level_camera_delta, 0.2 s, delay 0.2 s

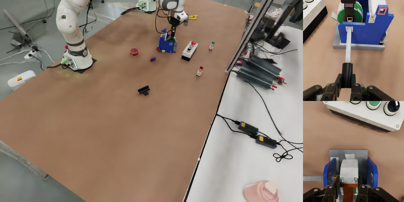R 216 751 1207, 2 100 0, -14 0 -99, 35. L 239 774 1382, -10 82 -57, -99 -2 13, 20. Camera 863, 5 80 60, 100 -6 0

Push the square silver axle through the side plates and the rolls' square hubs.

R500500506500500500465 L501498498500501500480
